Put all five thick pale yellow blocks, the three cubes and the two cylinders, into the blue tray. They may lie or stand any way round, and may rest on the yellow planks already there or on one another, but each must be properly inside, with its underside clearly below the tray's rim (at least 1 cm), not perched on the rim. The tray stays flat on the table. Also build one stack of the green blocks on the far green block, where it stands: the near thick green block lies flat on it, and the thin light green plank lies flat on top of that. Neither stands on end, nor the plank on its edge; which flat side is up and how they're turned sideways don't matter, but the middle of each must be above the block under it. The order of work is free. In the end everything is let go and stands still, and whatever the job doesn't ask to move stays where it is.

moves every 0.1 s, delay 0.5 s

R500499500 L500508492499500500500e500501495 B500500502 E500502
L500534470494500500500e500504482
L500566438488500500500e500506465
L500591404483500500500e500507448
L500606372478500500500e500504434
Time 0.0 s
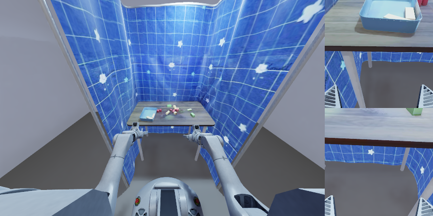C530 R563668403499567574600499502118e552604259 L443659409499563578600501501119e436604259 E500530

L501567414486500500500e500501457
L501565400484500500500e500497453
L501579357478500500500e500491435
L501557391484500500500e500492453
L501547384484500500500e500487451
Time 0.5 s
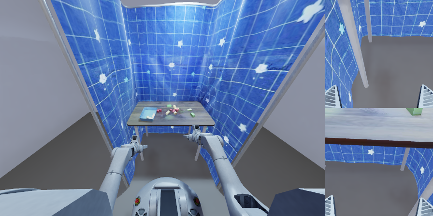C530 R563668403499567574600499502118e552604259 L443687380499576565600501500119e436606245 E500530

L501549352480501500500e500479440
L501534391485501500500e500484459
L501522399486500500500e500482463
L501518385484500500500e500478459
L502514385484500500500e500476461
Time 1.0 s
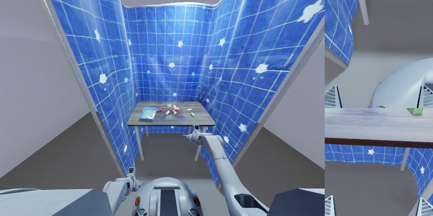C530 R563668403499567574600499502118e552604259 L443721326499592540600501500119e436603219 E500530

L502506427491500500500e500484475
L502502469496500500500e500492489
L501500494
hold
hold
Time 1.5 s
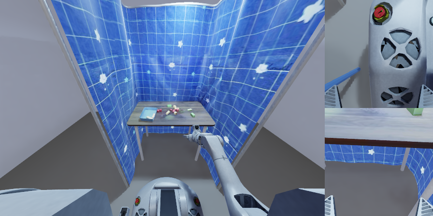C530 R563668403499567574600499502118e552604259 L443736268499599513600501500119e436594198 E500530

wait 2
R500492492497497499500
R500483484494494498500
R500473480492492497500
R501470477490490496500
R503469476493489496500
R504479487494495497500
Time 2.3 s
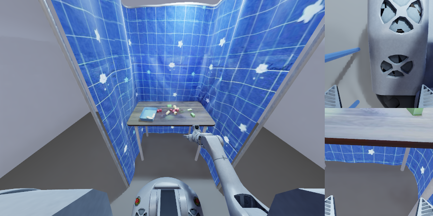C530 R563667402499568573600499502118e554604259 L443737254499600507600501499119e436591193 E500530

R504482483490495496500e589471531
R509473475486493494500e597455542
R516462465483490492500e606438547
R521454455480488491500e606424550
R528448448478487489500e603411551
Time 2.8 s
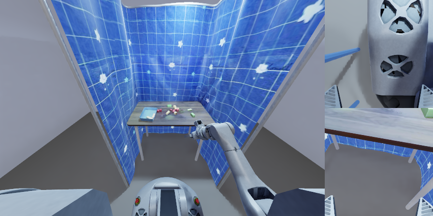C530 R563658395491576564598497517118e567606267 L444740259499600507600501498119e436594198 E500530

R534455454481491490500e588418540
R541450452481491490500e577414538
R543446453481492490500e568407536
R540443457482491490500e558402534
R536441466484492491500e545399530
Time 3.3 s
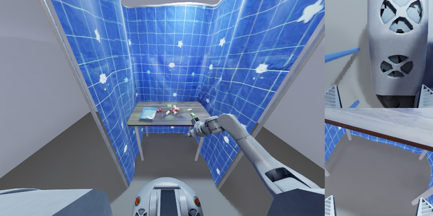C530 R554649388485582555595497530118e588594273 L443737255499600507600501499119e436591193 E500530

R531439479489493492500e532401525
R520440483491492494500e520403520
R512444486492492496500e511408516
R509447489493493497500e504413512
R508458500498496498500e501439507
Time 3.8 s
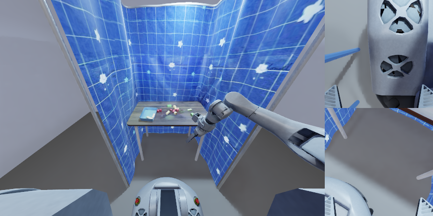C530 R557637367486595528587498549118e611567287 L443737255499600507600501499119e436591193 E500530

R504469510e500467503
R500484511
R499497504
R499499502
hold
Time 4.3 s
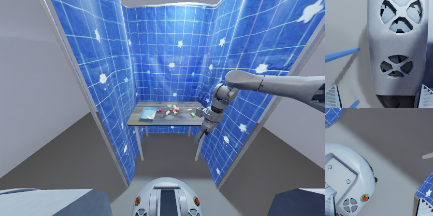C529 R563622354491599508580502560118e618534295 L443737255499600507600501499119e436591193 E500530

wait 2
B505500500
B510501500
B515501500
B519501500
B521501499
B521502499
B522502500
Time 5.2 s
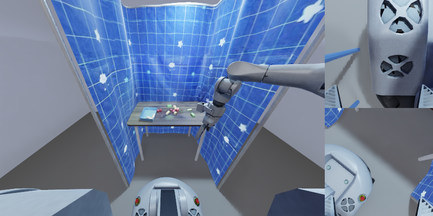C529 R564617357492599511579500561118e618527295 L443737255499600507600501499119e436591193 E500530

B522502500
B522502500
B522502500
B522502500
B522502500
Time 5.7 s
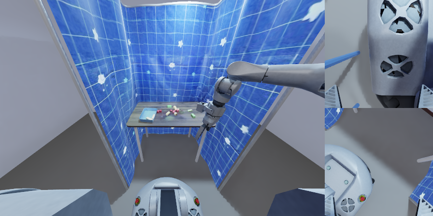C530 R565616361492599511580500560118e618526299 L443736260499600507600501498119e435590199 E500530

B522502500
B522502500
B522502499
B522502499
B521502500
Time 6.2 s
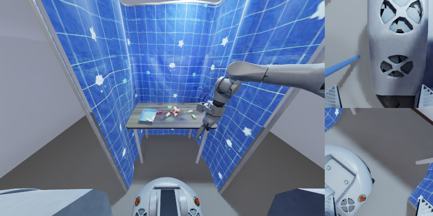C529 R566616361492599511580500560118e619526299 L444736260499600507600501498119e436590199 E500530

B521503500
B521503500
B522503500
B522502500
B522502499
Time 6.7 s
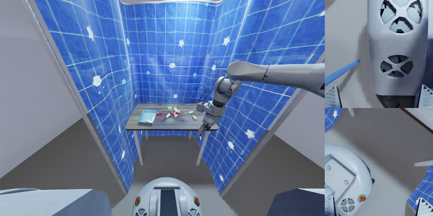C529 R562615366492599511580500560118e616525304 L441736264499600507600501499119e433590203 E500530

B522502499
B522502500
B522502500
B522502500
B522502499
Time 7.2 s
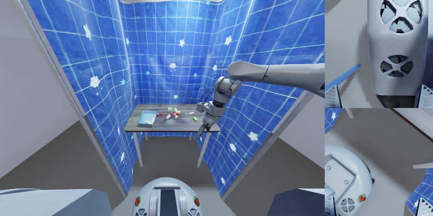C529 R560613362492599511580500559118e613523300 L438734262499600507600501498119e430588200 E500530

B522502499
B522502500
B522503500
B522503500
B522503500
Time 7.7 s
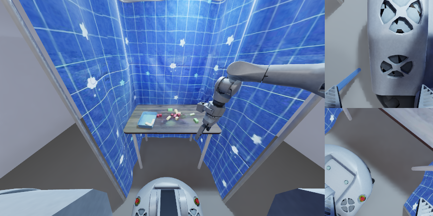C529 R565614362492599511580500560118e618524300 L444734261499600507600501499119e436588199 E500530

B522502499
B522502499
B521502499
B521502500
B521502500
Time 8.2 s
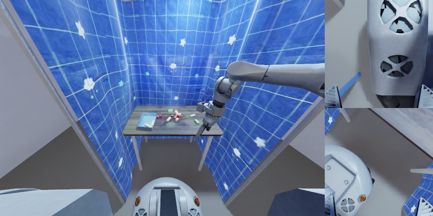C529 R570613363492599511581500559118e623523300 L448734262499600507600501498119e439587201 E500530

B522502500
B522502499
B522502500
B522502500
B522502499
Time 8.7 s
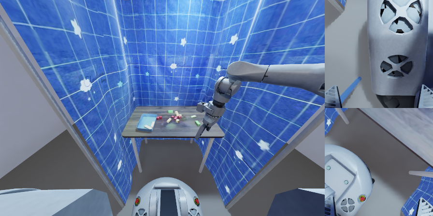C530 R567619359492599511580500560118e620529296 L445739258499600507600501498119e437593197 E500530

B522503500
B522503500
B522503499
B522502499
B522502500
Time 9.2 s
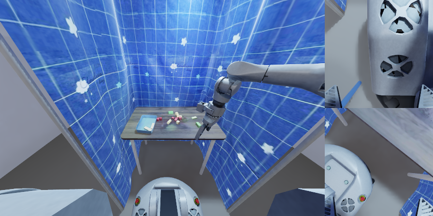C530 R568613361492599511580500560118e621523299 L447733260499600507600501499119e439587198 E500530

B522502500
B522502500
B522502500
B522502499
B522502499
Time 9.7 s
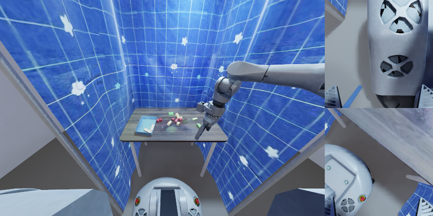C529 R565615361492599511580500560118e618525298 L443736260499600507600501498119e435590198 E500530

B521502500
B521502500
B521502500
B522503499
B522503499
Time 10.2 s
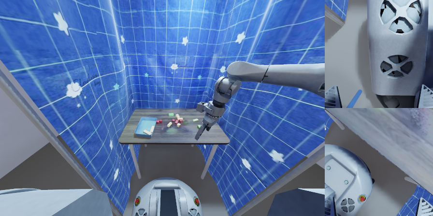C530 R566616357492599511581500559118e618526294 L443737257499600507600501497119e434591196 E500530

B522503500
B522502500
B522502500
B522502500
B522502499
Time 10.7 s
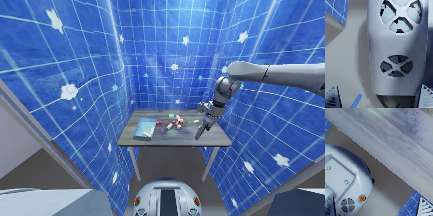C530 R565616360492599511580500560118e618526297 L443737258499600507600501499119e435591197 E500530

B522502499
B522502500
B522502500
B522502499
B522502500
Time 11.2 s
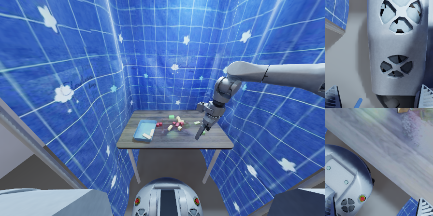C529 R567614364492599511580500560118e620524302 L445735263499600507600501498119e437588202 E500530

B522503499
B522503500
B521503500
B521502499
B521502499
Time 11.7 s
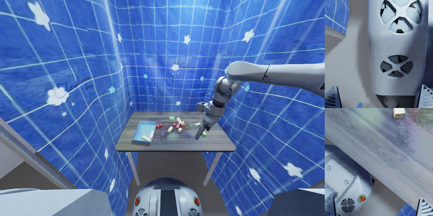C530 R565617362491599511580500560118e619527300 L445737260499600507600501499119e437591199 E500530

B522502500
B522502500
B522502499
B522502499
B522502500
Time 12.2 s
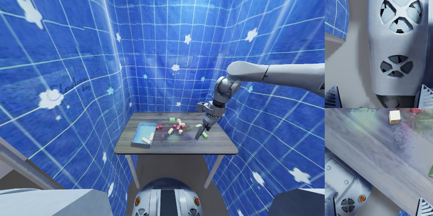C530 R566614362492599511580500560118e620524299 L445735260499600507600501499119e437589199 E500530

B522502500
B522502500
B522503500
B522503500
B522503499
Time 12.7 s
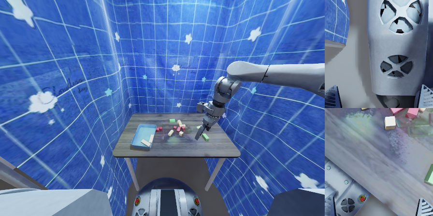C530 R565615361491599511580500560118e619525299 L444735259499600507600501499119e436589198 E500530

B522502499
B522502499
B522502500
B522502500
B522502500
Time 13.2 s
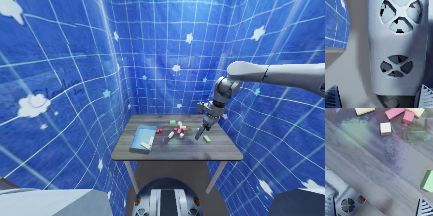C529 R568616364492599511580500559118e621526301 L446736263499600507600501498119e438590202 E500530

B521502500
B521502499
B521502499
B522502500
B522502500
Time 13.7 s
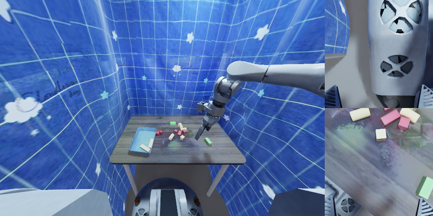C529 R566616361491599511580500560118e620526299 L445737260499600507600501499119e437591198 E500530

B522503500
B522503499
B522503499
B522502500
B522502500
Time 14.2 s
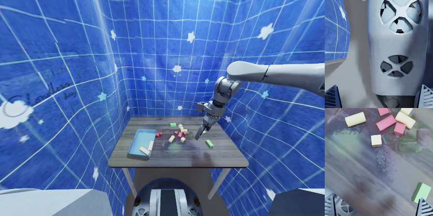C530 R566618363491599511580500560118e620528301 L445739261499600507600501499119e437593200 E500530

B522502500
B522502499
B522502499
B522502500
B522502500
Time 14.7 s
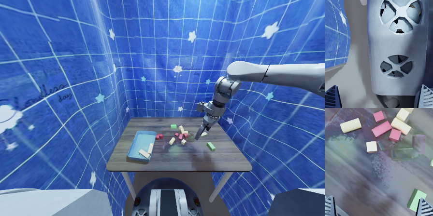C529 R565618361492599511580500560118e619528298 L444738260499600507600501498119e436592198 E500530

B522502499
B522502499
B521503500
B521503500
B521503499
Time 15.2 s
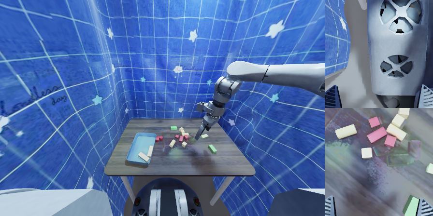C530 R566616363491599511580500560118e620526301 L445736261499600507600501499119e437590199 E500530

B522502499
B522502500
B522502500
B522502500
B522502500
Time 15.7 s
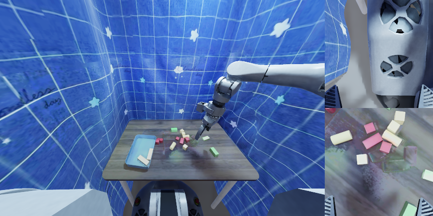C530 R565614360491599511580500560118e619524298 L444734259499600507600501499119e436588197 E500530

B522502500
B522502499
B522502500
B522502500
B522502499
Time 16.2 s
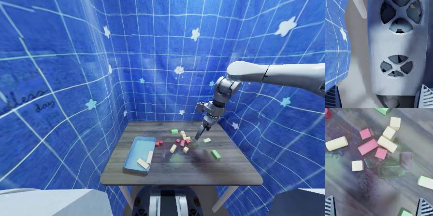C530 R566616361491599511580500560118e620526299 L445737259499600507600501499119e437590198 E500530

B522503499
B522503500
B522503500
B516502499
B511502500
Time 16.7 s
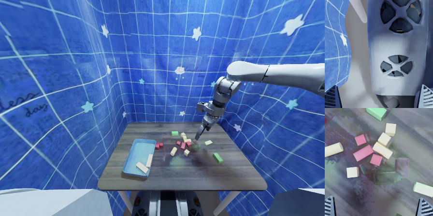C530 R565616358492599511580500560118e618526295 L443736257499600507600501498119e435590195 E500530

B507501500
hold
hold
hold
hold
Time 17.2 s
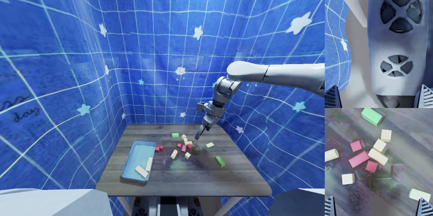C530 R565620359491599511580500560118e619530296 L444740257499600507600501499119e436594195 E500530

R492510498499499499500e496502505
R474535493497496498500e486506516
R458563482495493497500e476511526
R451575474494492496500e469514529
R456568470495492496500e468514527
R472546478498494497500e477511517
R489520490499497498500e490505507
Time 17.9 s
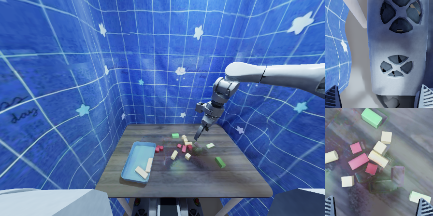C530 R562623358492599510579500561118e617530298 L444740257499600507600501499119e436594195 E500530

R498506497
R501502499
R502502498
R502502498
R502502498
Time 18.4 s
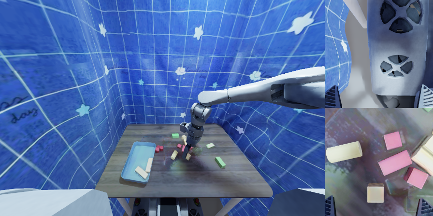C530 R544651347497600502572501569118e605535309 L444740257499600507600501499119e436594195 E500530

R502501498
R502501498
R501501498
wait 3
R500502500500499500460
R501504500500499500460
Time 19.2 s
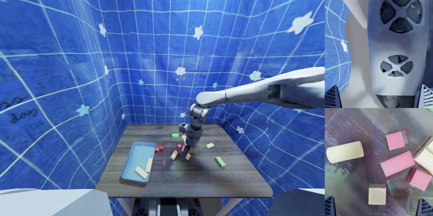C530 R544652347498600502572500569118e604536309 L444740257499600507600501499119e436594195 E500530

R500505500500500501463
R499505501501500501486
R499505502501500500495
R498505502e498497502
R499509504
R497510507
R497510504
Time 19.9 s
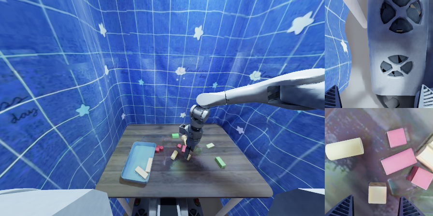C530 R545654346498600501571500570063e604537309 L444740257499600507600501499119e436594195 E500530

R497511502
R497512503
R498511502
R498510502
R498505503500501501460
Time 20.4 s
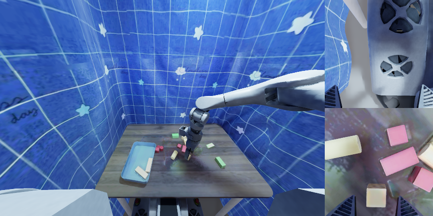C530 R545658346499600502571500570059e604538310 L444740257499600507600501499119e436594195 E500530

R498502503500501501460
R498500503501500501479
R498500502501500501488
R497500502501500501488
R497500503501500501488
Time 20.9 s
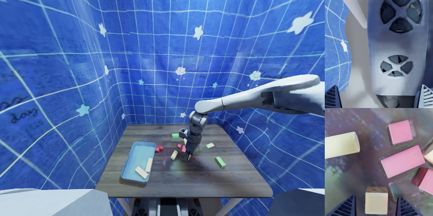C530 R545663346499600501571500570050e603541310 L444740257499600507600501499119e436594195 E500530

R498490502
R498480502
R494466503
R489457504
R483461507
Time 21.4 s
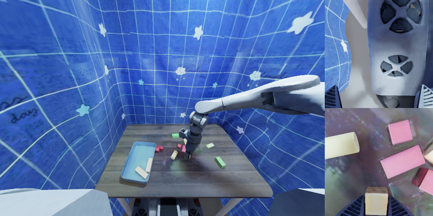C530 R545664347498600502571500570032e603540310 L444740257499600507600501499119e436594195 E500530

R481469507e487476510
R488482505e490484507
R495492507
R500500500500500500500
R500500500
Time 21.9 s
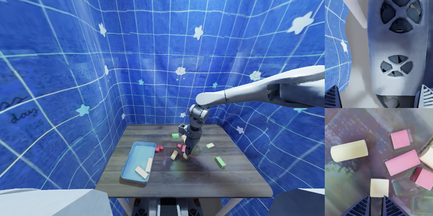C530 R542651346497600501572501569016e604534310 L444740257499600507600501499119e436594195 E500530

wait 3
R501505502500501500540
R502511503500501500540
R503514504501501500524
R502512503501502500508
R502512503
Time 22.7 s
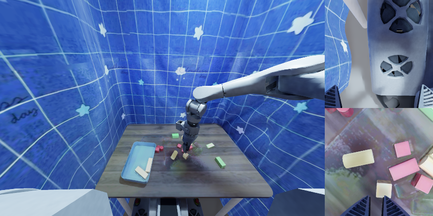C530 R538646346498600501571501570017e601529312 L444740257499600507600501499119e436594195 E500530

R504514505501502500500
R503515504
R502512503500502501500
R501513502
R500515502
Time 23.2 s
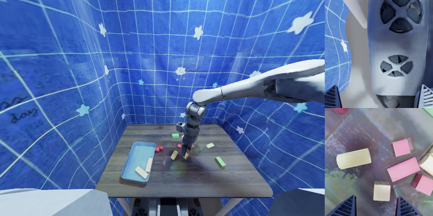C530 R539650347498600502573500569059e601532312 L444740257499600507600501499119e436594195 E500530

R500512501
R499511501
R499512501
R499512500
R499510501
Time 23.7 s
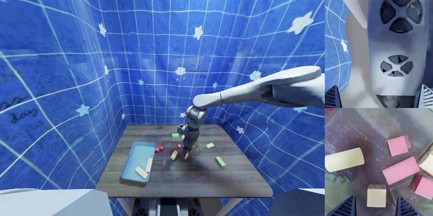C530 R541657349498600502574500567059e601536312 L444740257499600507600501499119e436594195 E500530

R499506501500500500460
R499502501500500500460
R499501501500500500479
R500501501500500500488
R500501500500500500488
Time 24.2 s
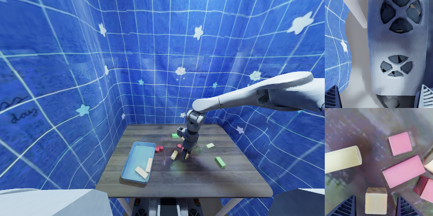C530 R541662349498600502574500567059e600539312 L444740257499600507600501499119e436594195 E500530

R500500500501500500488
R500491500
R500481500
R495466502
R490457503
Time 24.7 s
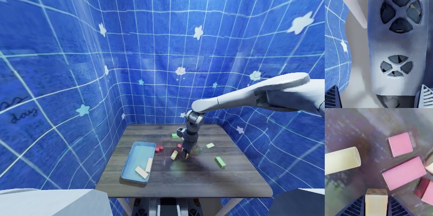C530 R541663349498600502574500567031e600539312 L444740257499600507600501499119e436594195 E500530

R484460505
R481468505
R488482504
R496492504
R500497503
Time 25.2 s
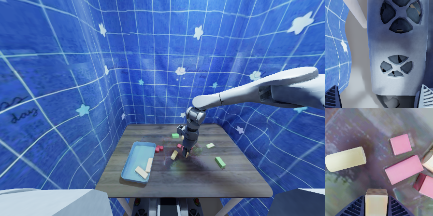C530 R540655348498600501575501566031e600535312 L444740257499600507600501499119e436594195 E500530

R499497502
R499497502
R499497502
R499498501
hold
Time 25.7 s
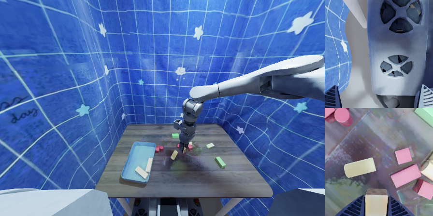C530 R534646348498600502575500567031e598529314 L444740257499600507600501499119e436594195 E500530

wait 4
R497500502500499501490e498500501
R490501508501496501490e492501504
R480503516502493501490e482502509
R469506518502490502490e474503512
R460507519502487503490e467504514
R453506519502484502490e460505514
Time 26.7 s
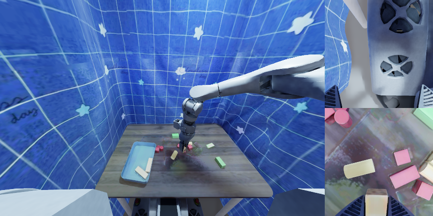C530 R534645349498600502574500567031e597529315 L444740257499600507600501499119e436594195 E500530

R448505516502482502490e454506513
R444505509501482501490e451507510
R443504503500482500490e449509507
R443503498500482500490e449510503
R447503492499484500490e452509499
